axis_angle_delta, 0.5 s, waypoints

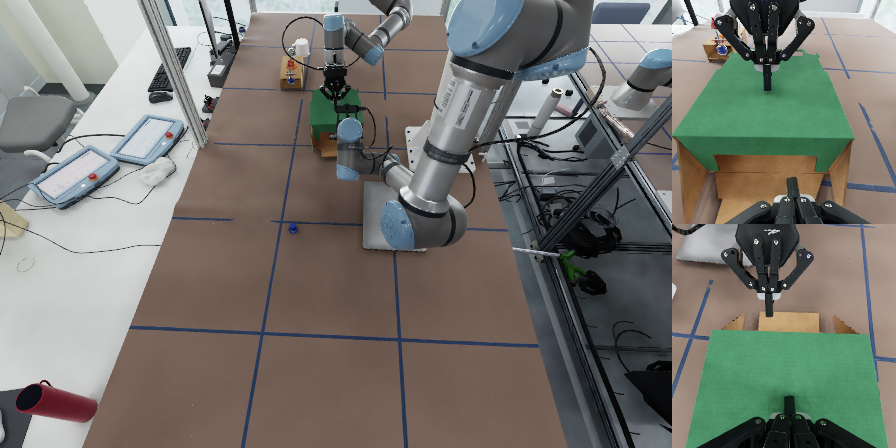R 428 -109 129, -3 34 -94, 100 7 0, 0. L 383 31 89, 5 -70 -71, -100 -7 0, 0. Camera 378 1109 1013, 2 -58 -82, -100 -4 -1

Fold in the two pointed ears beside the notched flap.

right position: 0.0 0.0 0.0; rotation: -0.49 -0.35 -0.80 0.1
left position: -4.0 0.4 -1.0; rotation: -0.09 -0.47 -0.88 0.7; gripper: 0.0
